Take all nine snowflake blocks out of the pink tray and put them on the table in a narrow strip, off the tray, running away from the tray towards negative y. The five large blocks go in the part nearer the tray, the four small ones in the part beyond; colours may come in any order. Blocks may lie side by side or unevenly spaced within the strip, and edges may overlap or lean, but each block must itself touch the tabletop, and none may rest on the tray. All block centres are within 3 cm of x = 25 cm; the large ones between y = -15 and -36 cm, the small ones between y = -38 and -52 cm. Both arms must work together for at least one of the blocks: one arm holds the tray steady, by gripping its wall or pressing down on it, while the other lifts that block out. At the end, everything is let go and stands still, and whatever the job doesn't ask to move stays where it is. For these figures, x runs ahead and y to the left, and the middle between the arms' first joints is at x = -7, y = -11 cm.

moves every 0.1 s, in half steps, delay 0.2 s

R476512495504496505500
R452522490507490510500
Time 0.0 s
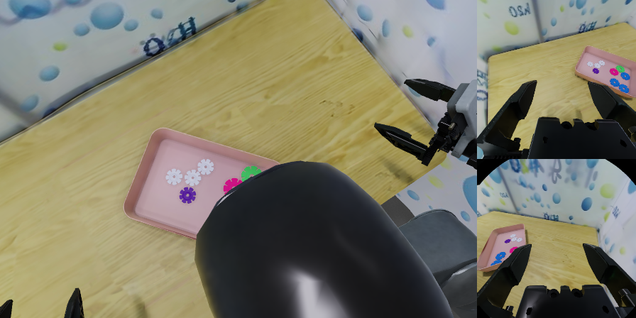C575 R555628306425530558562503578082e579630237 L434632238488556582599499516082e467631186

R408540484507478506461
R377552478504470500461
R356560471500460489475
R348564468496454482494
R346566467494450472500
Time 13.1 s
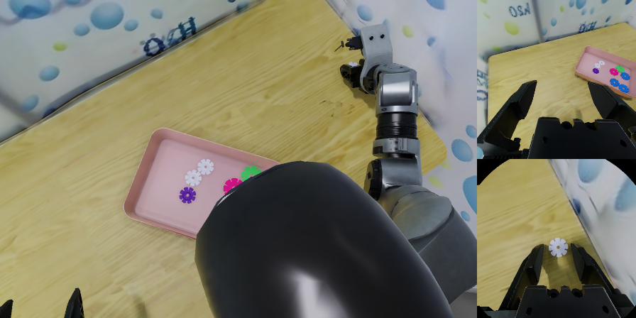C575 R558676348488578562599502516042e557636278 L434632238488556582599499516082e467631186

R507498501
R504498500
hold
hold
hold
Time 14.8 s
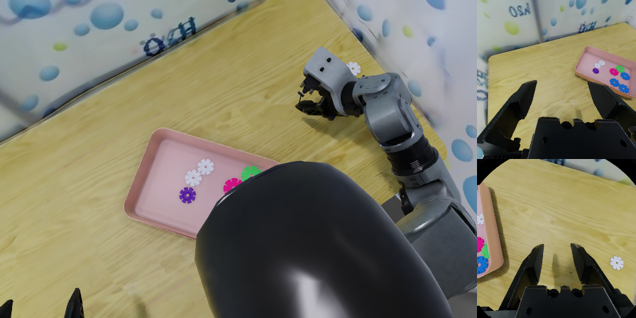C575 R523661320445578528548502588042e567634274 L434632238488556582599499516082e467631186

R368498394501396502500
R373502394500400500500
R375504395498406501500
R376508393498410501500
R388528400497422499500
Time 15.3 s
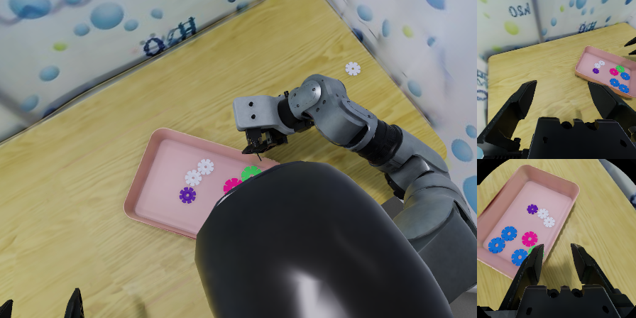C575 R493659298439577481472501596042e558630282 L434632238488556582599499516082e467631186

R398544412501430497500
R439556450502454499500
R474558481502474499500
R494536501503490501500
R492510501503494503500
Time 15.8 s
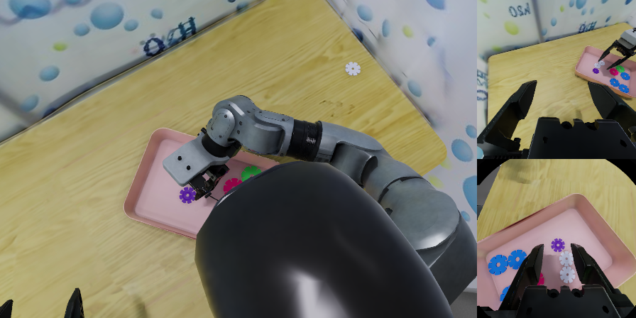C575 R476669281455577455433504574042e540629286 L434632238488556582599499516082e467631186

R488494499502496505500
R489492500
R489490500
R489492500
R490492502
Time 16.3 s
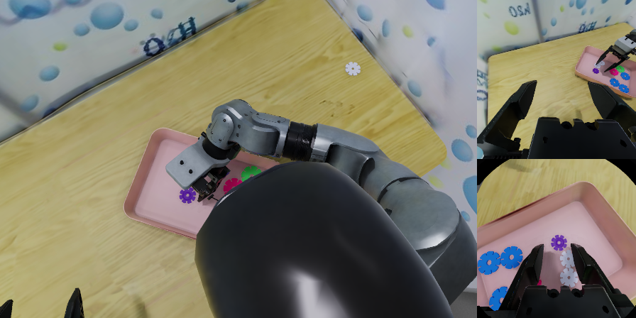C575 R476671281456577455431503572042e539630285 L434632238488556582599499516082e467631186

R493492503
R495494502
R496496502
R498496501
hold
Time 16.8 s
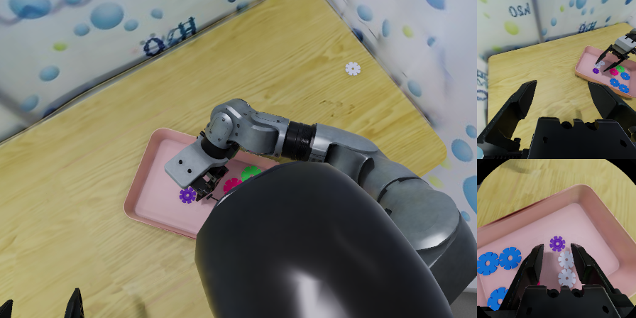C575 R475671281455577455431502572042e539630285 L434632238488556582599499516082e467631186

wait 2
R498518496
R497538493
R499544494
R505540496
R505524498
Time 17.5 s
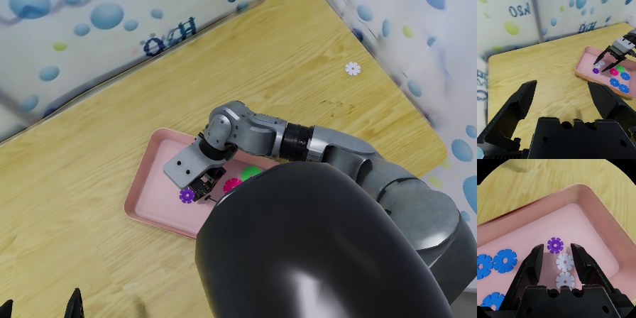C575 R473674281454577455431501573042e538630284 L434632238488556582599499516082e467631186

R507514497
R505508496
R505508496
R505508496
R505508498
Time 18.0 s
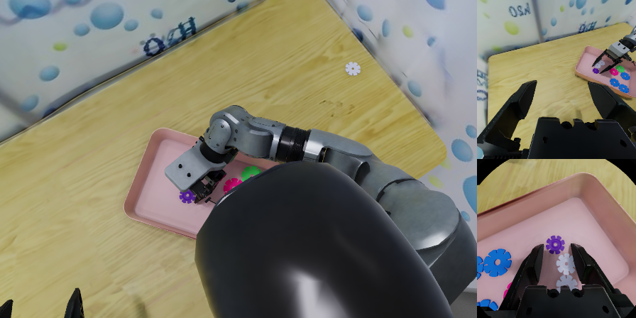C575 R474676281454577455431501573042e537631283 L434632238488556582599499516082e467631186

R505508498
R505506498
R505506498498500496482
R505508498498500496482
R501508497498500496490
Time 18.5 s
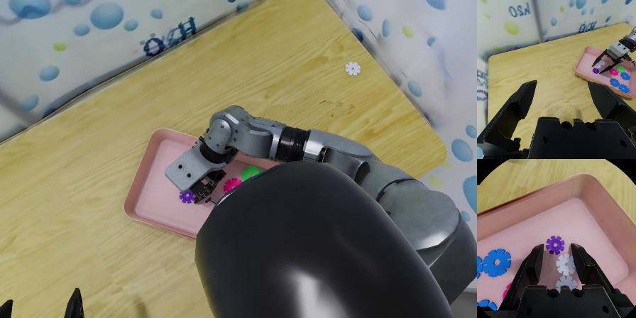C575 R473676281454577455431500572034e537631283 L434632238488556582599499516082e467631186

R495506498499502498495
R497476499499502498495
R501444502499504498495
R520400515489518514505
R537376539479538527500
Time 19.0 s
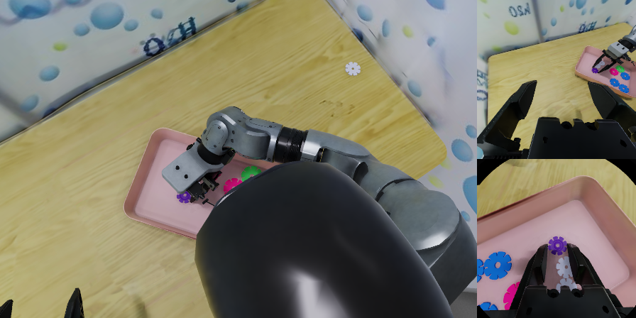C575 R473673280455577455431502572029e540631283 L434632238488556582599499516082e467631186

R573404571480554529500
R593438592487560525500
R610472611495568519500
R610480616500572515500
R612486621505576511500e581492460
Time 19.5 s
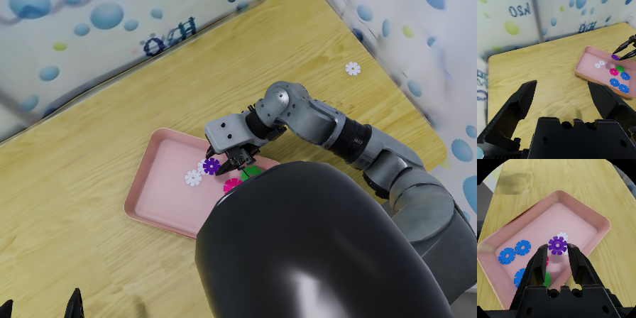C575 R492660295431565470464505593029e558632281 L434632238488556582599499516082e467631186

R616488624508580508500
R619492622506582504500
R622494623503582503500
R630498626502580499500
R635502624501580497500
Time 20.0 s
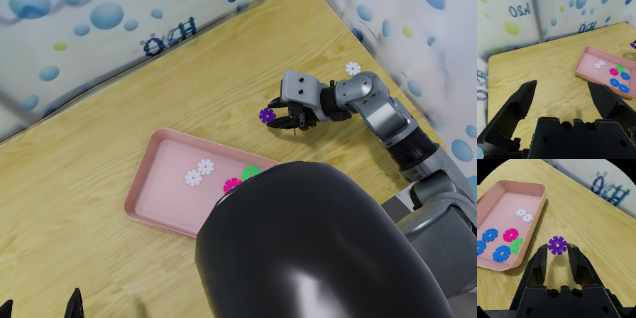C575 R517661320424563516523503597029e572631273 L434632238488556582599499516082e467631186

R637510619496574491500
R637514617492570486500
R617542597483558477500
R599570572476548471500
R565578533480528478500
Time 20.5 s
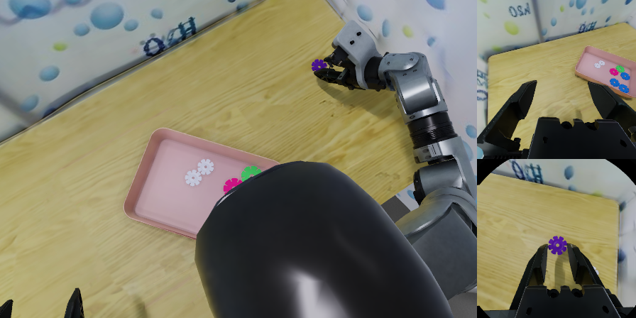C575 R542664346446569549569503572029e571629277 L434632238488556582599499516082e467631186

R541568508490512487500
R522538501499504492500
R510512502
R506498504503500497514
R506496504502500499514
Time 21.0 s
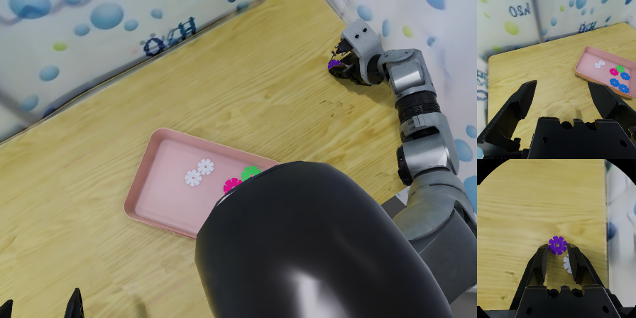C575 R550676349459578548578503563029e566627284 L434632238488556582599499516082e467631186

R506496504502500499508
R505498502
R505498502
R503498503
R503498503
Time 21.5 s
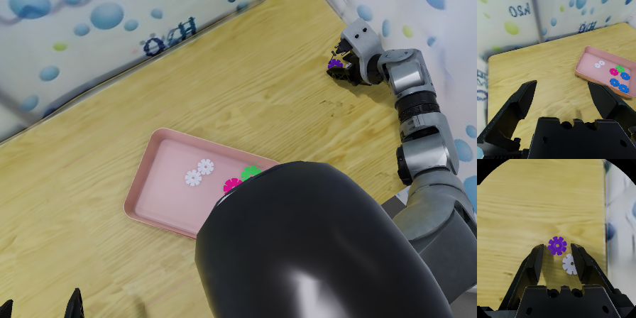C575 R550676350459577548578502563042e566627284 L434632238488556582599499516082e467631186

R503498501
hold
hold
hold
hold
R501474502
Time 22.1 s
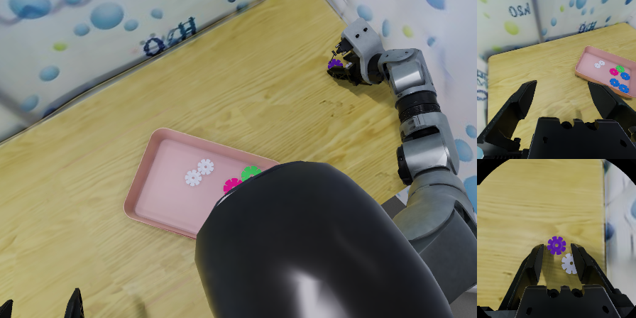C575 R550676350459577548578502563042e567627283 L434632238488556582599499516082e467631186

R502450499
R473420479511488510508
R442402458521478523508
R405416433522466525500
R379436420519460522500
R370460409509454516491
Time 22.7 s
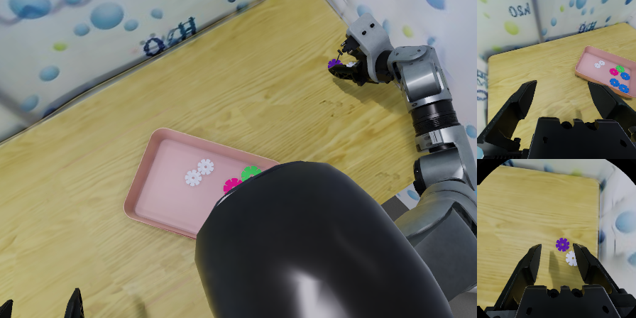C575 R544662343450571549571500571050e572628277 L434632238488556582599499516082e467631186

R372472403504452509491
R372482399499448503495
R375488394496446500500
R374488392495446498500
R376490391495446498500
